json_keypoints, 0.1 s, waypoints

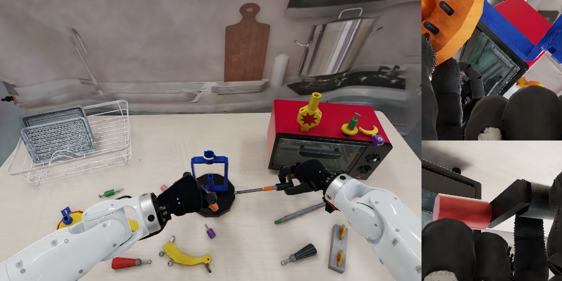R 475 -211 92, -4 68 -73, -100 -9 -2, 15, tips 1 -142 190, 5 -167 184, -4 -127 90, 6 -125 86, 10 -127 69. L 395 18 156, 34 -29 -90, 46 -78 42, 7, tips -14 152 185, -13 158 175, -11 134 94, -1 132 79, 10 126 67. Camera 95 -10 697, 69 2 -72, 0 -100 -3
{"right": {"points": [480.6, -293.3, 179.6, 492.8, -209.7, 92.7, 458.2, -212.8, 91.8], "thumb": [1.0, -141.9, 189.6], "index": [4.8, -167.5, 184.3], "middle": [-3.8, -127.0, 90.2], "ring": [6.4, -125.3, 85.8], "little": [10.3, -126.6, 69.4]}, "left": {"points": [354.6, 52.1, 263.6, 401.3, 7.2, 161.7, 389.0, 28.0, 150.4], "thumb": [-13.7, 151.7, 184.7], "index": [-13.1, 158.5, 174.5], "middle": [-11.0, 134.0, 94.4], "ring": [-1.4, 131.8, 79.4], "little": [9.9, 125.6, 67.0]}}

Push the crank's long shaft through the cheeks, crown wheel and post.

{"right": {"points": [481.2, -298.3, 180.5, 487.7, -215.2, 93.5, 467.7, -216.6, 93.1], "thumb": [0.7, -142.3, 189.6], "index": [4.7, -167.5, 184.4]}, "left": {"points": [347.2, 36.8, 260.7, 397.2, 1.4, 157.0, 389.9, 18.4, 149.6], "thumb": [-14.1, 152.6, 184.2], "index": [-13.2, 158.7, 174.7]}}
